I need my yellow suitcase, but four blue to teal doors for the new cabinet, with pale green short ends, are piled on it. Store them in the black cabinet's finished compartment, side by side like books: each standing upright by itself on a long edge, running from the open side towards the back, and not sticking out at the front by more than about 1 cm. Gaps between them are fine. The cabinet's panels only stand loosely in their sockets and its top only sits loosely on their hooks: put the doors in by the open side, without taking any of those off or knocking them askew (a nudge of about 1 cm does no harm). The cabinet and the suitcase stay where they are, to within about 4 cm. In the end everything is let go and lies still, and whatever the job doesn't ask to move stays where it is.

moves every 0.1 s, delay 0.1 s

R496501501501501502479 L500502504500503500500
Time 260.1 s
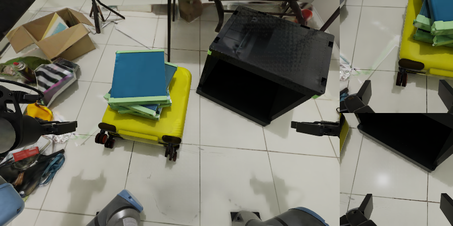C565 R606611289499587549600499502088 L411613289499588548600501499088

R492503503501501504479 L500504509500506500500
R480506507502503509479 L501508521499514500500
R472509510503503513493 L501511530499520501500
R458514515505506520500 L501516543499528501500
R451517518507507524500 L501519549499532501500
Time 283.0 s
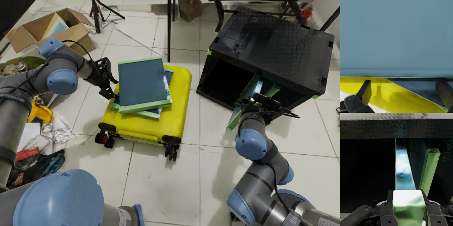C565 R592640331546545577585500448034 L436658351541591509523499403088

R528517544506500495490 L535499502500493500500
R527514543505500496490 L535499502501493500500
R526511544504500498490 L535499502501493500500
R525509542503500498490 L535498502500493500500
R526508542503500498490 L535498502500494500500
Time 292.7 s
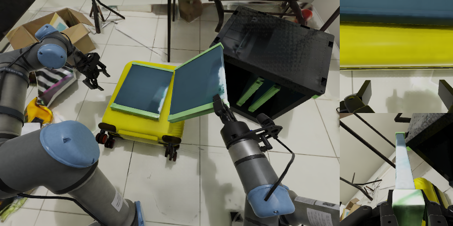C565 R541608309491528596568572485034 L412666366541591492481500402088

R508494485494508492490
R508495486493507493490
R508498485491507492490
R508500485490507492490
R508508484484507489490
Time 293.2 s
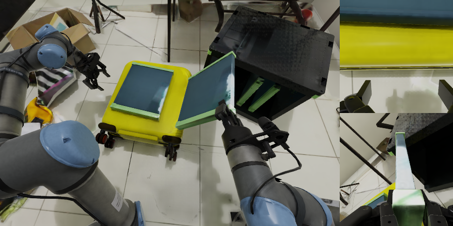C565 R544607303507539592575559469034 L412666366541591492481500402088

R509514484480508486490
R512525493475506483490
R515531503474504482490
R519533522479501481490
R520529534485499481490
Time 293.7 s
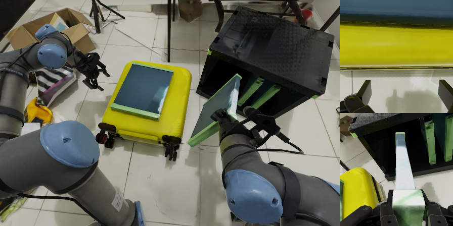C565 R550618301528564571582522448034 L412666366541591492481500402088

R520521537492498483490
R517516532494499486490
R511508521497499491490
R508504516498500495490
R503501507
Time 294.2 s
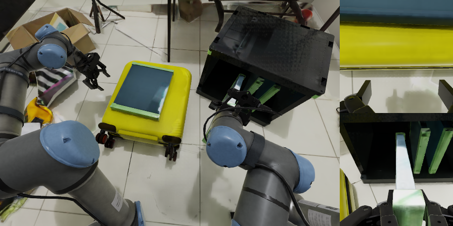C565 R557625314540564566586500449034 L412666366541591492481500402088

R502500504
hold
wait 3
R502500504501500500490 L504500497500498500500
R504501507502500499490 L508500493500495499500
R510506517503500498490 L519500484500489499500
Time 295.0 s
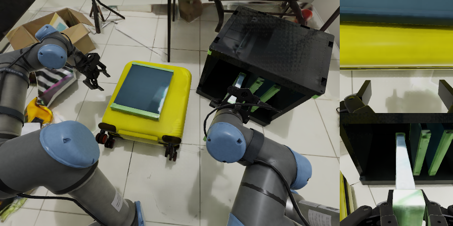C565 R558625316540563567586500448034 L413666365541591493484500401088

R515509524504500498490 L526499478500485499500
R521516534506500496490 L531499478499486500500
R524519538508500495490 L532499482500490500500
R526526541509500494490 L534499486500493500500
R526527541510500494490 L534499486500495500500
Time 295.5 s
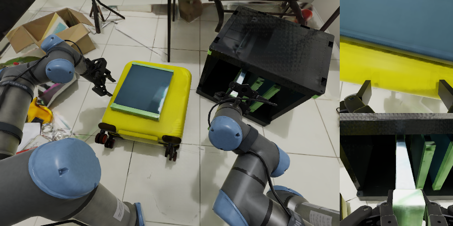C565 R566632331543553573586501448034 L426666357542591501502500400088

R526527542509500493490 L535498487500495500500
R527524543508500494490 L534499486500495500500
R528520543507500495490 L535499486500495500500
R528519543506500496490 L534498487500495500500
R528515543505500496490 L535498487501495500500
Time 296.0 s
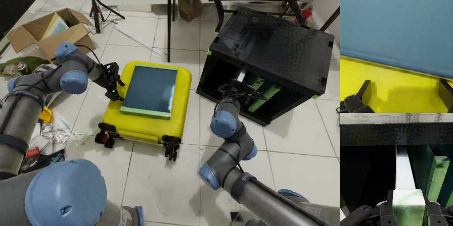C565 R580643353547538579586501448034 L442666351542591504511499401088

R527512544504500497490 L534498486501495500500
R526510542503500498490 L535499486500495500500
R525510542503500498490 L534499486500495500500
R521509535 L534499486500495500500
R517508529502500498490 L534499486500495500500
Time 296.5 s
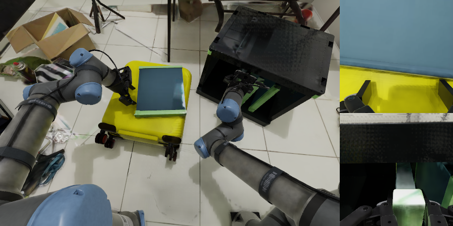C565 R590647370549533581586500448034 L456666345542591507518500402088

R512507521 L534499486500495500500
R510507519502500499490 L534499486500494500500
R508507514 L527499488500496500500
R506506511502500499490 L521499491500497500500
R503504506 L510499495
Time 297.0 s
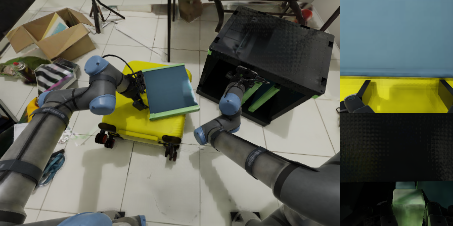C565 R595649378549530582585501448034 L469666340541591510525499403088

R501502503 L505499498
hold
hold
hold
R499501500500500500533 L497497500
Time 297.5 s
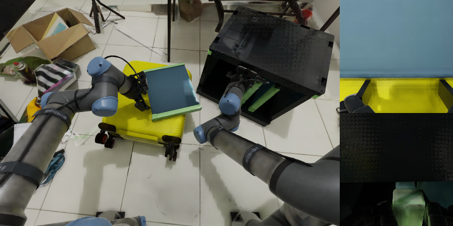C565 R595650378550529582585500448034 L470666340541591510526499403088

R499501500500500500533 L494494501
R499501500500500500533 L483487503
R499500500500500500526 L476482505
R497500496500499500514 L465475507
R494499491 L461472508
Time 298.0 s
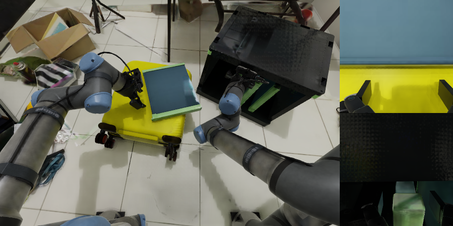C565 R595650378550529582585500448067 L463661341541591510526499403088

R486498478 L461473508
R480496469 L467477507
R471496455500499503500 L478484504
R466496447500499505500 L485489503
R461500446502495514500 L494496501
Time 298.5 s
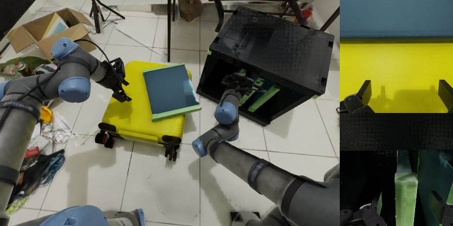C565 R584649360547531583586504450066 L449651344541591510526500403088

R461504450503492521500 L497498501
R464509461504488528500
R468510469504488530500
R471511475505487531500
R471511475504487531500
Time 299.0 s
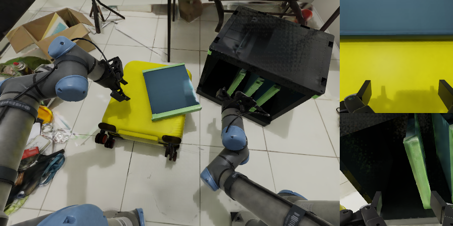C565 R570652345519539590584541464066 L448651344541591511526500403088

R471511475504487531500
R472511476504488531500
R473511476504488531500
R473512475504488530500
R472511475504487530500
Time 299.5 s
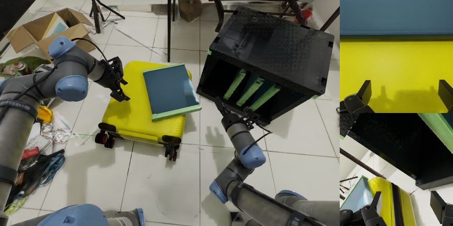C565 R557657334482533593559579483066 L448651344541591511526500403088

R472512475504488530500
R473512475504488530500
R473512475504488530500
R475510477504488528500
R477509479503489525500
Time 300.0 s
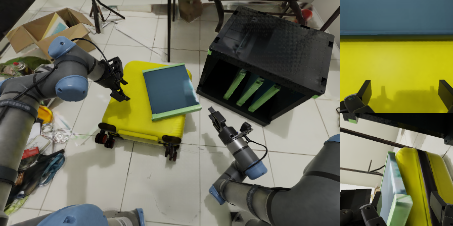C565 R544661323453511588517598497066 L448651344541591511526500403088

R484506485502493517500
R489505490501495511500
R495502496500498505500
R498502498
hold
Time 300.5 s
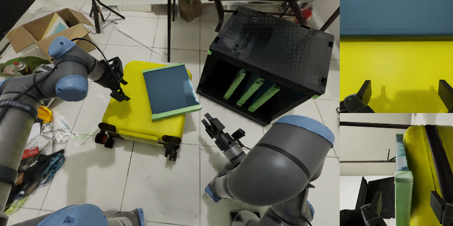C565 R540663319446500584500600500066 L448651344541591511526500403088

hold
R497500504
R494500508
R487500518
R484500525
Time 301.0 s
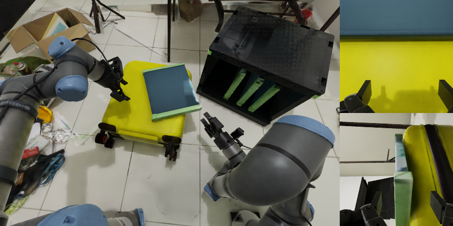C565 R538663321446501584500600499066 L448651344541591511526500403088

R482499529
R483499527
R485500524
R486500522
R490501517
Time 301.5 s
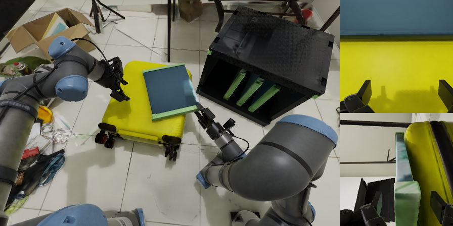C565 R530663333446500584500600500066 L448651344541591511526500403088

R492501513
R496501507
R498500503
hold
hold
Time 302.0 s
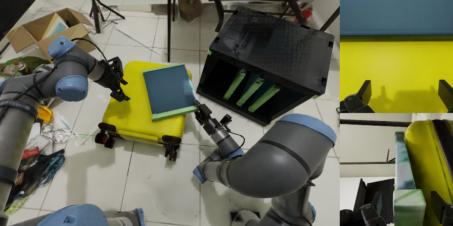C565 R528663337446500584500600500066 L448651344541591511526500403088

hold
R500500500500500500460
R500500500500500500460
R500500500500500500460
R500500500500500500460
R500500500500500500464
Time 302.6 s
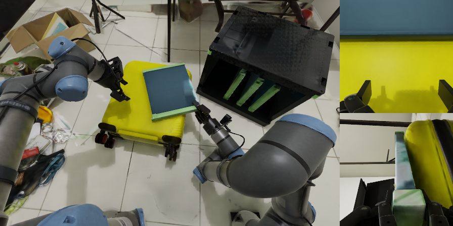C565 R528663337446500584500600500034 L448651344541591511526500403088

R500500500500500500467
R500500500500500500467
R500500500500500500467
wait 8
R500495499
R500490499501500499490
R501476494501501497490
R502467490502501495490
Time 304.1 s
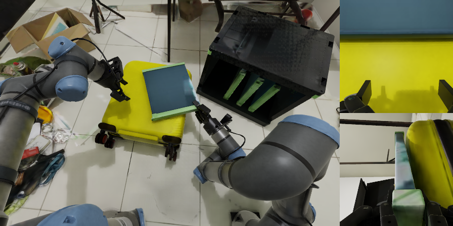C565 R528660336446501584501600500034 L448651344541591511526500403088

R504453478502503491490
R506449471502505487490
R509441461502507482490
R511439458502509479490
R514440457501510477490
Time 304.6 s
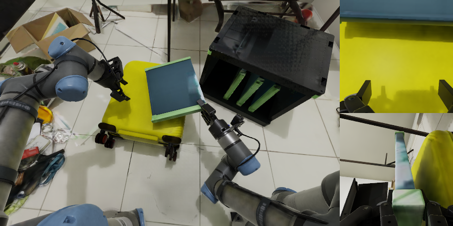C565 R531637323455510589524597501034 L448651344541591511526500403088

R516443459500512477490
R517452466499512478490
R516457471499512480490
R514466479498512483490
R514470482497511485490
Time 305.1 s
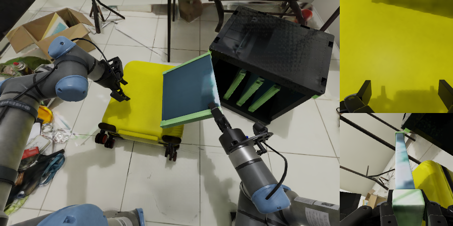C565 R539615307480525595557581491034 L448651344541591511526500403088

R512478487496510487490
R511481488496509488490
R509485490495509488490
R509486491495508488490
R508489492492508487490
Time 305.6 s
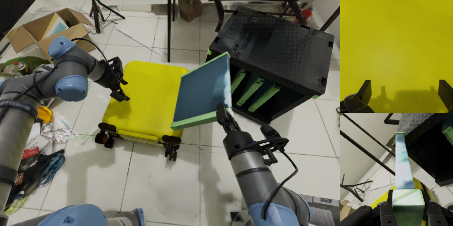C565 R543609302498533594569568477034 L448651344541591511526500403088

R507492491489508486490
R503503493482507482490
R499513496476505480490
R495526511473501478490
R492531522474498479490
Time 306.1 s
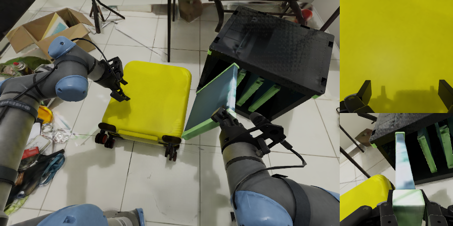C565 R544611300519556580582536455034 L448651344541591511526500403088

R492534540481497480490
R493529550487498481490
R496522550494499485490
R496516543497500489490
R497509528500501494490
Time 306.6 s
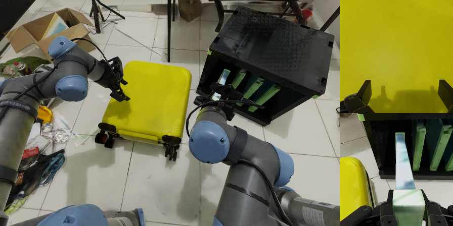C565 R541625321535564569588502453034 L448651344541591511526500403088

R498506520500501496490
R499501509
R500500504
hold
hold
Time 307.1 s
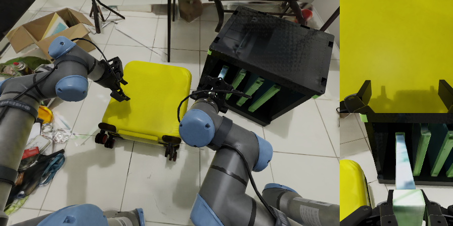C565 R541626325537563568588500453034 L448651344541591511526500403088

hold
R503500504501500499490
R505502508
R511506518503500499490
R515509524503500498490
R521515534506501497490
R523519538507501496490
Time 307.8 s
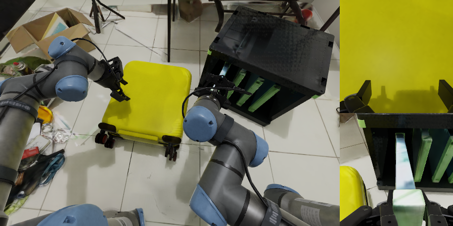C565 R546628333538559571588500453034 L448651344541591511526500403088

R525525542509502495490
R525527542510501493490
R526526544510502493490
R526524545509501494490
R526520546507502496490
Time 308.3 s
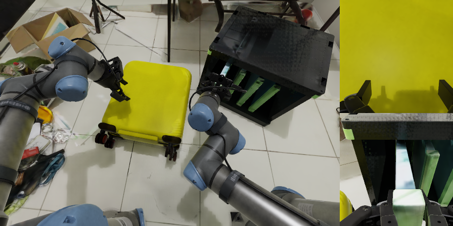C565 R557639353544544578587500450034 L448651344541591511526500403088

R526519545506501496490
R526514545505502497490
R526511545504501497490
R525509544503501498490
R524509543503500498490
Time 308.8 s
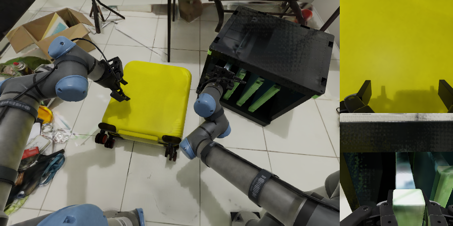C565 R569646375548535580586500449034 L448651344541591511526500403088

R520508536503501498490
R517507530
R512507523502500499490
R511507520502500499490
R508507514
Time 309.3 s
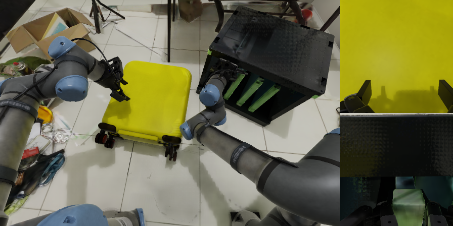C565 R576649386549531581586500448034 L448651344541591511526500403088

R507506511501500499490
R504504506
R501502504
hold
hold
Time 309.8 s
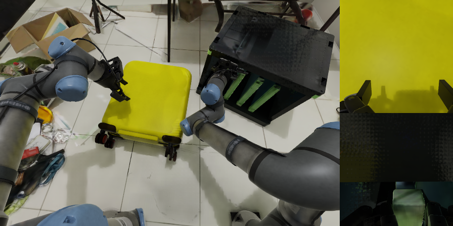C565 R577650389549530582586500448034 L448651344541591511526500403088

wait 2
R500501500500500500533
R500501500500500500533
R500501500500500500533
R500501500500500500526
R500500500500500500514
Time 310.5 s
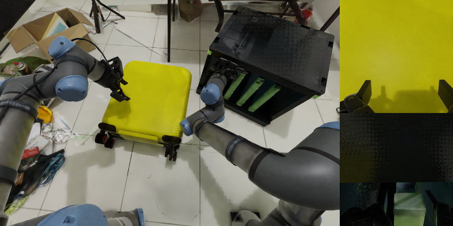C565 R577650389549530582586500448064 L448651344541591511526500403088

hold
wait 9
R497499495
R495499490
R486498477
R480497467
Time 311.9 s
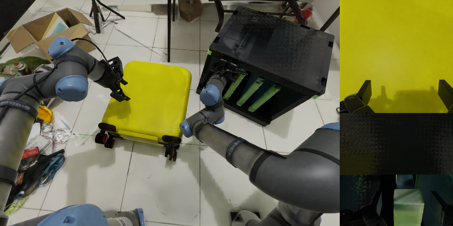C565 R574650384549530582586500448066 L448651344541591511526500403088

R470496453
R467495446
R468495449
R473495456
R482497470
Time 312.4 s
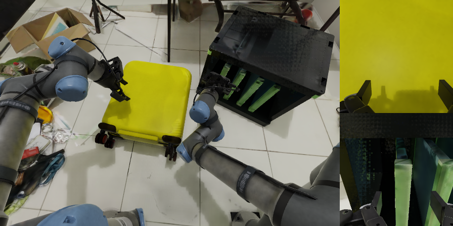C565 R562648365549530582586500448066 L448651344541591511526500403088

R487498479
R495499491
R497499496
hold
hold
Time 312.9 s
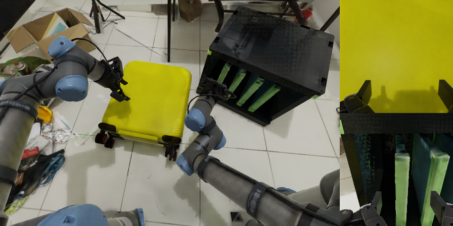C565 R559648359549530582586500448066 L448651344541591511526500403088

hold
hold
hold
hold
hold
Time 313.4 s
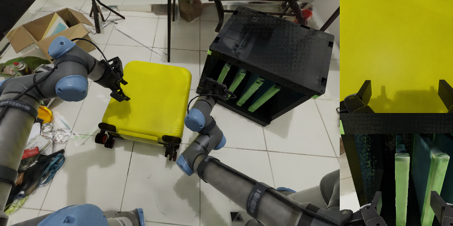C565 R559647359549530582586500448066 L448651344541591511526500403088

hold
hold
hold
hold
hold
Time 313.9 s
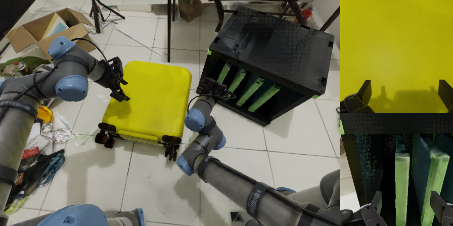C565 R559647359549530582586500448066 L448651344541591511526500403088

done
